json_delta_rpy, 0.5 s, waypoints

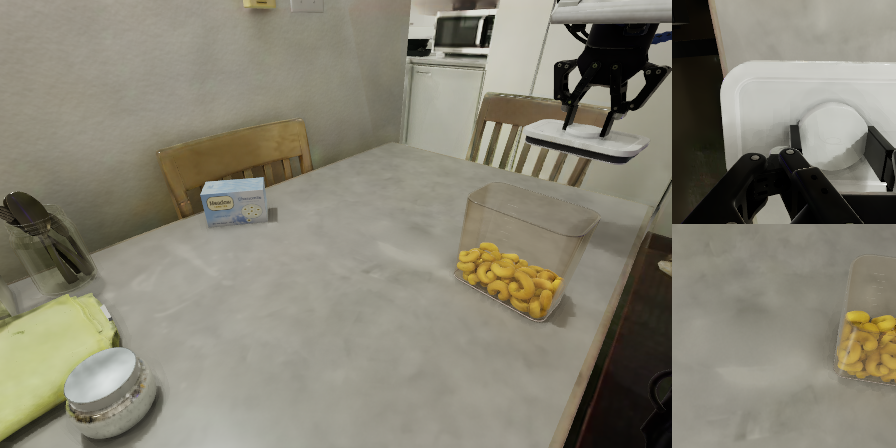R 440 -232 227, 1 -1 -100, 99 -13 1, 49. Camera 350 437 374, 60 -61 -51, -72 -70 -2

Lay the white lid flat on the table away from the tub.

{"arm": {"position": {"x": 7.5, "y": -57.6, "z": -49.4}, "rotation": {"roll": 0.9, "pitch": 0.8, "yaw": 1.5}, "grip": 0.34}}
